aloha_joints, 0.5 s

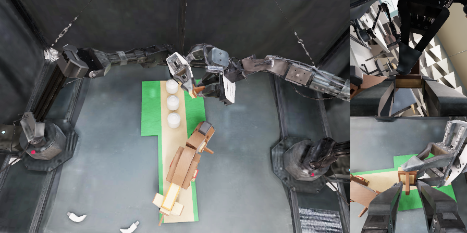R joints -31 -16 26 39 40 -54, 141 -71 247, -1 77 -64, 100 2 0, 22. L joints 39 46 -22 -97 103 43, 139 -48 242, -86 -45 22, 1 43 90, 30. Camera -260 -17 867, 44 2 -90, 8 -100 1
[0.678, 0.797, -0.383, -1.697, 1.801, 0.758, 0.48, -0.538, -0.273, 0.453, 0.680, 0.706, -0.946, 0.35]

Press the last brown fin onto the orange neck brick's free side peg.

[0.678, 0.797, -0.383, -1.698, 1.801, 0.758, 0.00, -0.536, -0.286, 0.450, 0.665, 0.718, -0.925, 0.35]
